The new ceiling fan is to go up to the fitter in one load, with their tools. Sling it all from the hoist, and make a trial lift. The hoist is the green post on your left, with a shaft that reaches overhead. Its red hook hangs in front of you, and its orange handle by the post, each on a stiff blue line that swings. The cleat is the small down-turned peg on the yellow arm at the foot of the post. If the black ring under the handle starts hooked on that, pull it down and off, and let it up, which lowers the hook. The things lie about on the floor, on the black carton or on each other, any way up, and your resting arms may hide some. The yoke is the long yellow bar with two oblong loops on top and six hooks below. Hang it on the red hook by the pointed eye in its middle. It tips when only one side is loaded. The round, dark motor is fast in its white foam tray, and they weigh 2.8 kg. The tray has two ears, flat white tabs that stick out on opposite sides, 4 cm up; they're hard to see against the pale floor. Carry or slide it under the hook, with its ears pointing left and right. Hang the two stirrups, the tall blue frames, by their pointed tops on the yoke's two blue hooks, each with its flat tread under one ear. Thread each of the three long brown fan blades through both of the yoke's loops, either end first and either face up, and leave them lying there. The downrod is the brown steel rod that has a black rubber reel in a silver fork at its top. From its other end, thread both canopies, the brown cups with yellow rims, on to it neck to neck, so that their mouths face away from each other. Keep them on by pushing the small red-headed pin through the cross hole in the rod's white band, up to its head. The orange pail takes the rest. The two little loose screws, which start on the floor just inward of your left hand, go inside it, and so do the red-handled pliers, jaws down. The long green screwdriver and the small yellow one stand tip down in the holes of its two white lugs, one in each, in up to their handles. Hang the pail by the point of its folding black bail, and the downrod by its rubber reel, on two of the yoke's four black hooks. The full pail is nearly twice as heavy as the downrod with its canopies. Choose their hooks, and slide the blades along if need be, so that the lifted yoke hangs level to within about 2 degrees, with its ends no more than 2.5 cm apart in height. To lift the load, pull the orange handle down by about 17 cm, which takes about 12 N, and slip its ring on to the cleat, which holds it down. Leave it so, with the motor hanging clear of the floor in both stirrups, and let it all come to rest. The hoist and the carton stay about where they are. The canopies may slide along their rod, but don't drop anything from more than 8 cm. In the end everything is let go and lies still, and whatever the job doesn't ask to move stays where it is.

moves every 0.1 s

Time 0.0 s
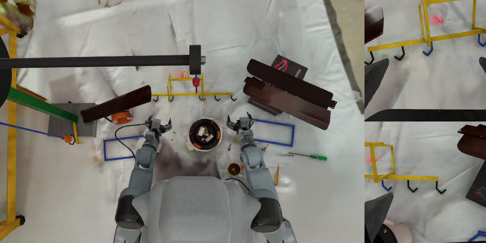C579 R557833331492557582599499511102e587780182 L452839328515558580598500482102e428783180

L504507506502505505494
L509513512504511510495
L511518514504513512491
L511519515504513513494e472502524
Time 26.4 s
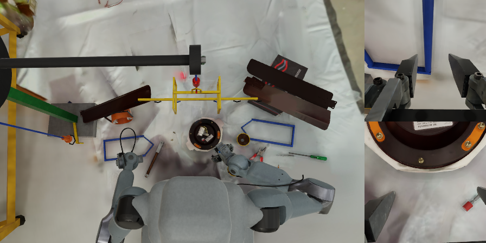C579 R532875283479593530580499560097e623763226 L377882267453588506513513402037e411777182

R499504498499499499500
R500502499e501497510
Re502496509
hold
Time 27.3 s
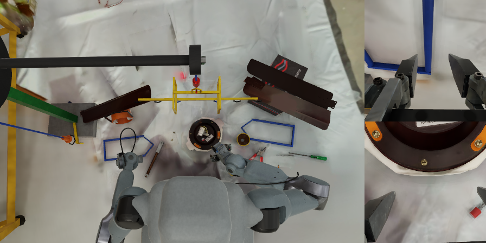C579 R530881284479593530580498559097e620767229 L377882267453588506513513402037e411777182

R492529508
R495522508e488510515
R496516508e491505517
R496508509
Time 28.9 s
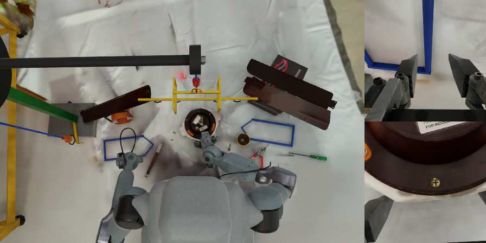C579 R511891304491591540597499525098e594785237 L377882267453588506513513402037e411777182

R481496532504512501500
R482495533503513501500
R483494533504513501500
R490494525503508501500
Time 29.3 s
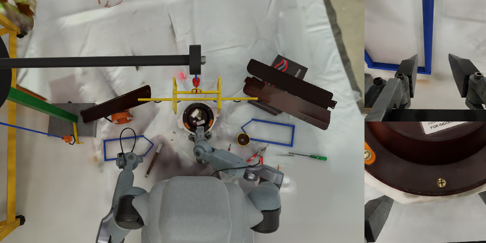C579 R504890312497590543600499510098e583790239 L377882267453588506513513402037e411777182

R493495522503506500500
R493496521503507500500
R495495519503506501500
R497495517502504501500
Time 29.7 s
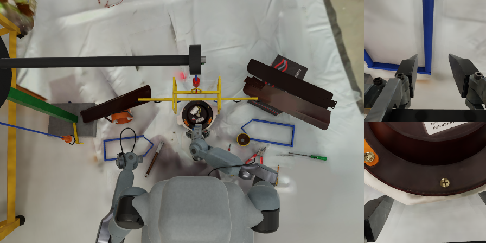C579 R502891316500590544600499503098e577791240 L377882267453588506513513402037e411777182

R496495517502504500500
R497495516502503500500
R499494512
R500494507
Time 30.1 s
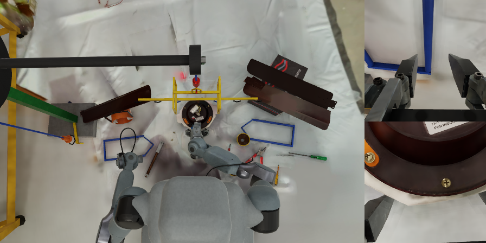C579 R501891318501590544600498501098e575792241 L377882267453588506513513402037e411777182

R500495503
R500495500
R500496498e504498503
R500497496e505498503
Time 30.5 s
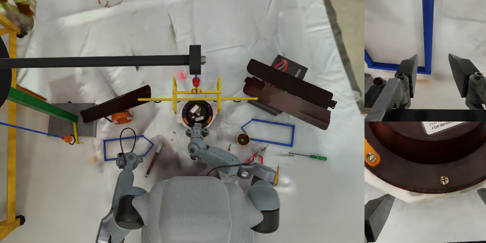C579 R502890317502589546600498500097e576792241 L377882267453588506513513402037e411777182

R500498495
R499499496
R499500498
hold
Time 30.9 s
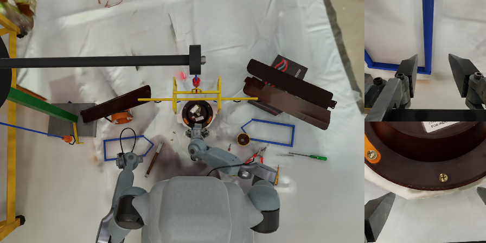C579 R502889317501589546600498500097e577791241 L377882267453588506513513402037e411777182

hold
R492494493500499500481
R484488487499498501481
R471489487497493503465
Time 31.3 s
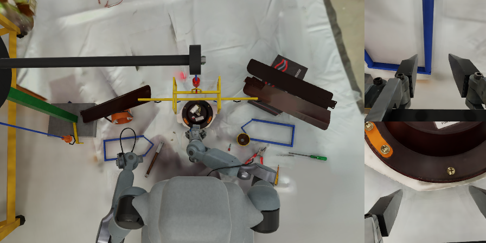C579 R498887314500589545600499502077e576792241 L377882267453588506513513402037e411777182

R466493493496489504475
R465495498496487505463
R466495499496486505475
R471497503497488503468
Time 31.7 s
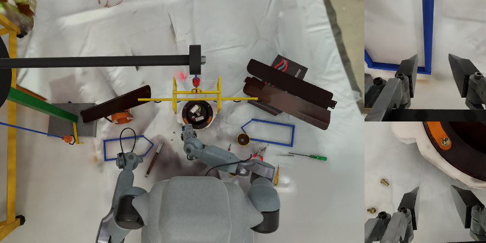C579 R484885313486591538598506521035e574791247 L377882267453588506513513402037e411777182

R474499506497491503479
R480503511498495502478e489494524
R487505516499498500487e488493525
R490505519500499499485
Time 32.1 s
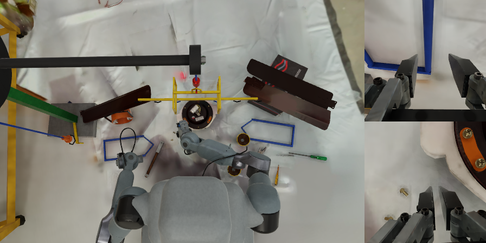C579 R476886317481592535596509527006e570789255 L377882267453588506513513402037e411777182

R491505518500499500491
R495504517
R498503517
R498501513e494493516
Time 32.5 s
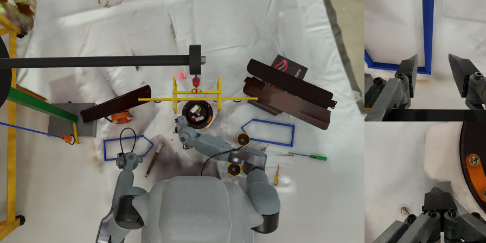C579 R474887323481592534596509528000e566788259 L377882267453588506513513402037e411777182

R498500510e497492516
R499499510
R500500510
R500499511
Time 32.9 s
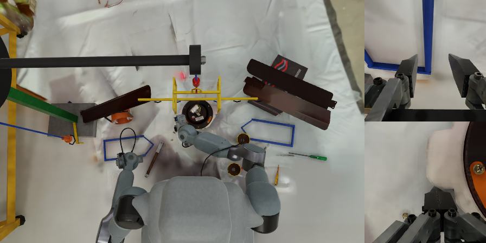C579 R472887326480592533595510528000e565785263 L377882267453588506513513402037e411777182

R501498513
R501498513e497493513
R501499514e497492514
R503498510
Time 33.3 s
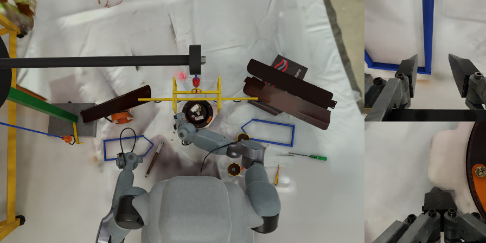C579 R471887328480592533595510528000e564784266 L377882267453588506513513402037e411777182

R504499503
R504499502
R503500502
R502500502
R503500502
R503500502
R502500502
R502500502
R502500502
R502500502
R502500502
R502500502
R502500502
R502500502
R504486497
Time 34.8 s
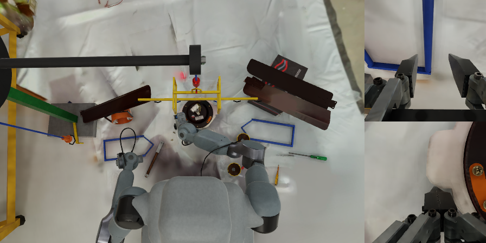C579 R472887328480592534596510528000e564784267 L377882267453588506513513402037e411777182

R506473491
R506467487500498501500
R506468482500496501500
R517479483500493500500
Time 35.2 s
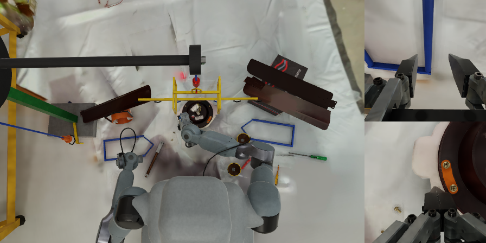C579 R480876326483592536595506529000e576782266 L377882267453588506513513402037e411777182

R522487485500490499500e535483509
R528491488500489498500e535479512
R513492492500492500500
R514495492501495499500
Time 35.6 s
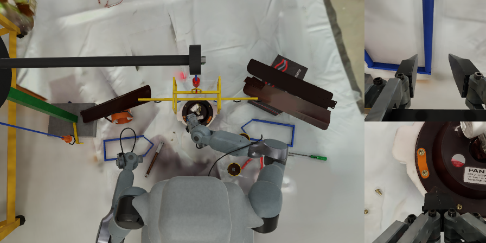C579 R491872323482592535592503539000e588775268 L377882267453588506513513402037e411777182

R522496491503495498500
R528497492503495497500e525484503
R525497493505497498500e522486501
R526496497508499497500
